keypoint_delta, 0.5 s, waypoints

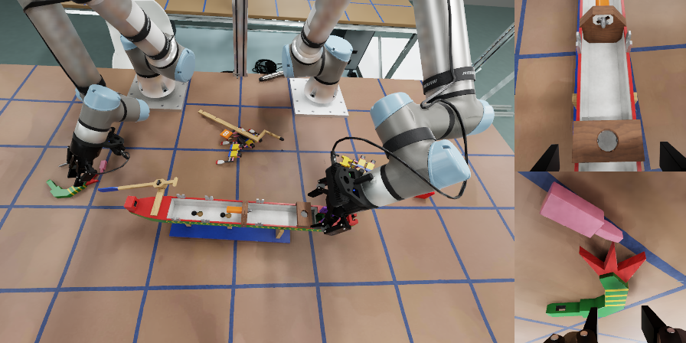R -553 660 327, -50 71 -50, 71 1 -70, 40. L 182 553 199, -50 86 2, 4 0 100, 85. Camera 706, 6 86 50, 100 -6 0

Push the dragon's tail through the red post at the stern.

R480527482503500497497499503 L500500500500500504500500495
